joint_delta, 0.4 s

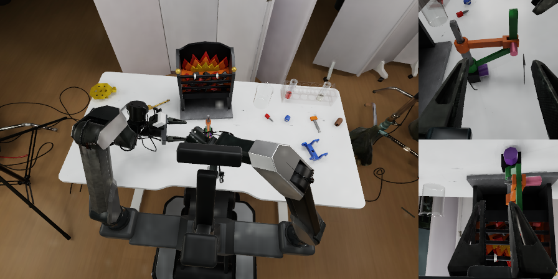R joints 64 119 -87 38 -34 -123, 263 -8 137, 66 1 -75, -1 100 0, 21. L joints -11 117 -30 -57 -68 35, 309 117 136, 15 -97 -19, -98 -12 -14, 60. Camera -163 -15 902, 50 3 -87, 8 -100 1

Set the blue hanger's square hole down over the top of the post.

R486457605499471590501 L508498501510498504501
